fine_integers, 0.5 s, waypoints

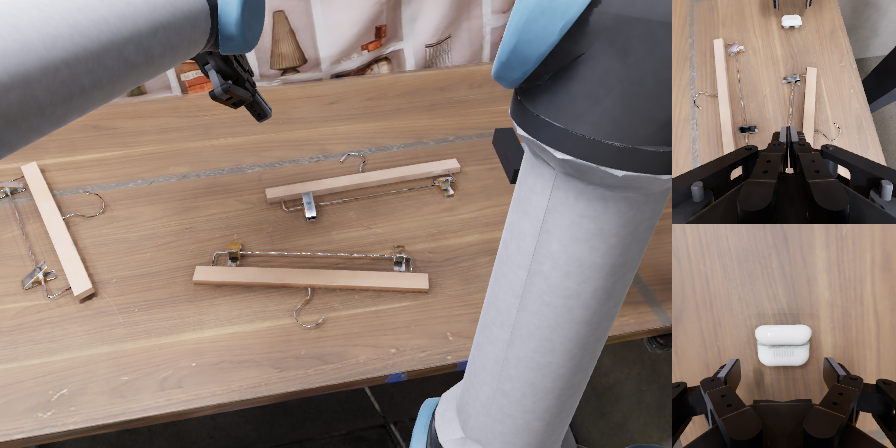R 460 -386 68, -1 0 -100, 99 -12 -1, 74. L 540 8 288, -7 -50 -86, -99 15 0, 1. Camera -114 43 726, 69 -14 -71, -20 -98 0
46025,-38611,6769,-23438,-20825,140,7440,53954,790,28776,17651,-20489,4764,118

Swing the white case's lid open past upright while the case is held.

46221,-38652,12169,-23428,-20869,70,7367,53908,879,28734,17641,-20494,4761,46
